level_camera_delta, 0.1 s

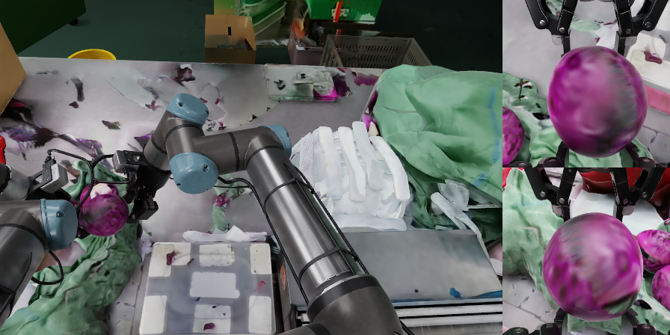R -228 702 429, -48 85 -22, -41 0 91, 53. L -324 698 385, 37 91 17, 42 0 -91, 52. Camera 902, 6 77 63, 100 -8 0

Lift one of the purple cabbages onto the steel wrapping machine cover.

R590470473500510501499 L597470487500511499501
